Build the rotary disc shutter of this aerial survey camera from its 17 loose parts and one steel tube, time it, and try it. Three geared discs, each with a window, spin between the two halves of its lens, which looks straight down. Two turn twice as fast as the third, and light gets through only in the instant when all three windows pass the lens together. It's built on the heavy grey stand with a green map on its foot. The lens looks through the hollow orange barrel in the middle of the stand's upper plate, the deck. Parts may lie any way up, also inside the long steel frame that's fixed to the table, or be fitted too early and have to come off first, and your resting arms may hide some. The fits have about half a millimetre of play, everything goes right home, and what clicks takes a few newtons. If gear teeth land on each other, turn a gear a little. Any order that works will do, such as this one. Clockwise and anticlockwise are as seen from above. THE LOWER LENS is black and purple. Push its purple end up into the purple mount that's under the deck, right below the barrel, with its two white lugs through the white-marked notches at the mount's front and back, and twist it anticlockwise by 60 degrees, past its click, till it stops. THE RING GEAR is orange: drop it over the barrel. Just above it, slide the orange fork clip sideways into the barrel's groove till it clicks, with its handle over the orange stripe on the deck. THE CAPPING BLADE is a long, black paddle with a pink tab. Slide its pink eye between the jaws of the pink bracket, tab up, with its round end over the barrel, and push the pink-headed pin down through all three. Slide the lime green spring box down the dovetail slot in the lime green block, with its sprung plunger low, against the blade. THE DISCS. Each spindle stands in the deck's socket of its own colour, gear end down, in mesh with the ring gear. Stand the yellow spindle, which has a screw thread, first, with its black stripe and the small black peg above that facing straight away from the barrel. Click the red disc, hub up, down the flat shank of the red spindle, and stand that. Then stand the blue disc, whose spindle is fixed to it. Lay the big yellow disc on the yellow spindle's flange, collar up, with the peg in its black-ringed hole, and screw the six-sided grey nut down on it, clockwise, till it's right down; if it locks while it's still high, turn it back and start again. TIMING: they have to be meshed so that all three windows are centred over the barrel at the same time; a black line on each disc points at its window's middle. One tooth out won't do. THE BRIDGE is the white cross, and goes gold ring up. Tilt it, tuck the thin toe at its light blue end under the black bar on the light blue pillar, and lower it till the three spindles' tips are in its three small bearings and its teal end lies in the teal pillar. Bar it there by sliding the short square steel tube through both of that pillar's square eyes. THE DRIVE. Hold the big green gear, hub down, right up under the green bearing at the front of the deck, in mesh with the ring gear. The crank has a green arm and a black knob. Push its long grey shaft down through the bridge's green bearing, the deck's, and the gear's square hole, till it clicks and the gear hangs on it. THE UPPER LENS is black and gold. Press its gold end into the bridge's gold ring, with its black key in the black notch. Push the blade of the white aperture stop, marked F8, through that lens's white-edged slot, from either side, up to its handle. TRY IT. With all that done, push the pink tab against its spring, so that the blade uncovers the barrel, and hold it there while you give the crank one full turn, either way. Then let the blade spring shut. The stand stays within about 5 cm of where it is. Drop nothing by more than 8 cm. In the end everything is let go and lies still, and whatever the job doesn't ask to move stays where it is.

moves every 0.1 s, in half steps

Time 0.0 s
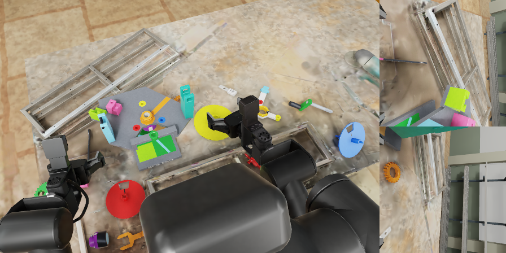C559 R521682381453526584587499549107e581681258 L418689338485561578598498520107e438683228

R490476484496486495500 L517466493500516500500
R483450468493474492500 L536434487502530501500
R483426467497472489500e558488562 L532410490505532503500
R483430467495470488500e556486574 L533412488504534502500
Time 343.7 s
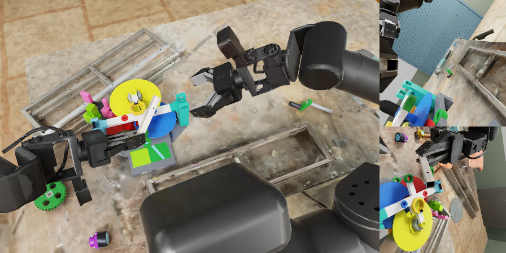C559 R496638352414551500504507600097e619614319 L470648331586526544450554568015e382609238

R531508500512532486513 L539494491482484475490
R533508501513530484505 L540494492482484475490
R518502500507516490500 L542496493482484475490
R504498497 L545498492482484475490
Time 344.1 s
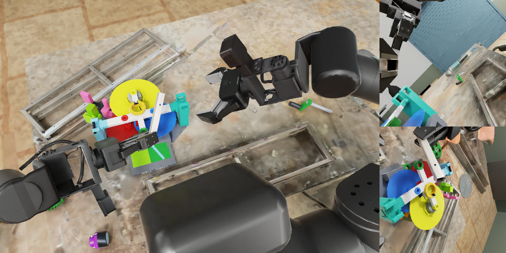C559 R501639352420558517521500598105e623611316 L478646330584516552453571553015e382612238

L547502493480484474490
L548504491480486474490
L547508493478488473490
L546510494478490473490e507514535
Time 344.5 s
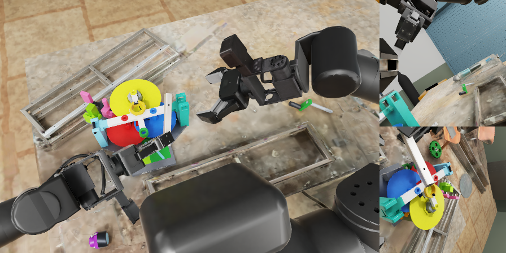C559 R501639352420558517521499598105e623611316 L487646330580508560464586537015e383616242

L547514497477488475490e508516540
L547516497477488475490
L547520497477490475490
L544526498477488475490
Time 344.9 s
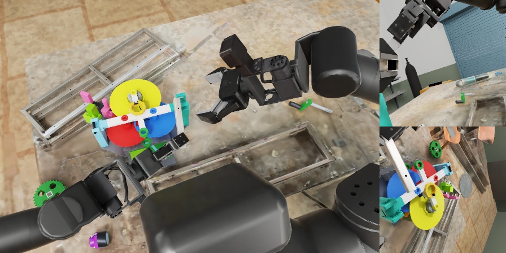C559 R501639352420558517521499598105e623611316 L495650330575503566478596519015e386621250

L540528501481488476490
L536526501484492478490
L528520503487494482490
L520518506489494487490
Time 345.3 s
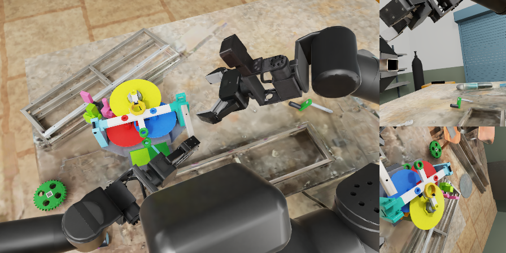C559 R501639352420558517521499598105e623611316 L502655331571501571491599507015e390629257

L512516506491494491490
L511512506493496492490
L509510505495496493490
L508510506497496494490
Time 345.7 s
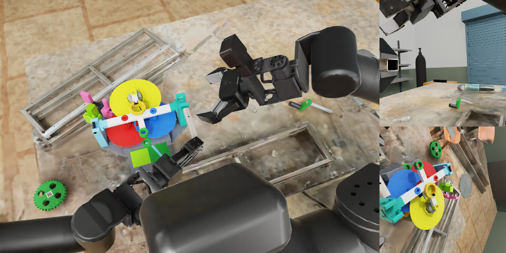C559 R501639352420558517521499598105e623611316 L504657332568501573497600502015e392634260

L509512505495496493490
L509512505495496493490
L505506503
hold
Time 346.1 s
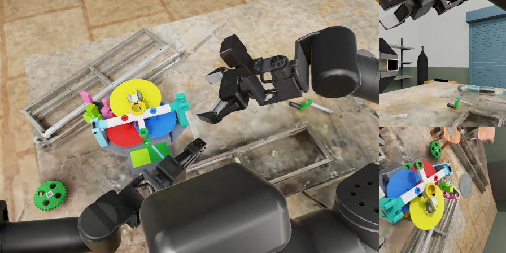C559 R501639352420558517521499598105e623611316 L506659332567501574500600499015e394636261

L498498504
L498500504
hold
hold
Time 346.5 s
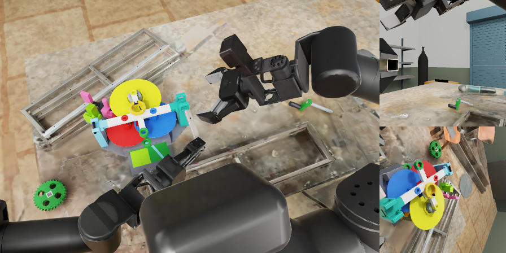C559 R501639352420558517521499598105e623611316 L505659332567500574500600499015e394636261

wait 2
L497498501
L494498503501500498490
L493498505500500496490
L493500505
L494500508
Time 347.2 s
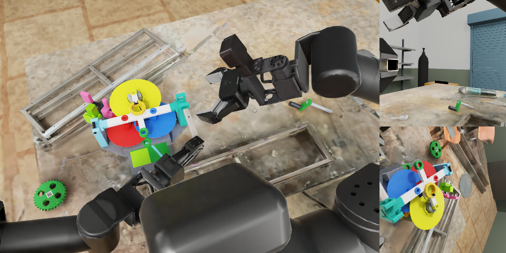C559 R501639352420558517521499598105e623611316 L504659333567499574502600499015e393636260

L494500511
L494498511
L496498507
L498498504
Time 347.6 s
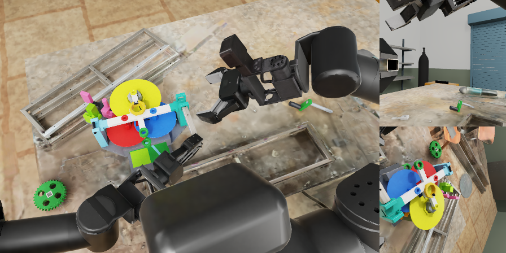C559 R501639352420558517521499598105e623611316 L504659335567499574502600499015e393636261

L498496504
L501498503
L501502503
L499504502
